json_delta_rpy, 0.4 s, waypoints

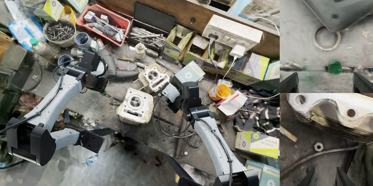R 358 7 57, 19 53 -83, 97 -25 6, 23. L 270 338 75, 12 0 -99, 7 -100 1, 61. Camera 184 74 844, 17 8 -98, 42 -91 0

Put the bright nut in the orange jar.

{"right": {"position": {"x": -0.1, "y": 35.4, "z": -17.3}, "rotation": {"roll": 1.0, "pitch": -0.7, "yaw": 1.6}, "grip": 0.23}, "left": {"position": {"x": 28.8, "y": -1.4, "z": -33.5}, "rotation": {"roll": 0.0, "pitch": -0.1, "yaw": -0.1}}}
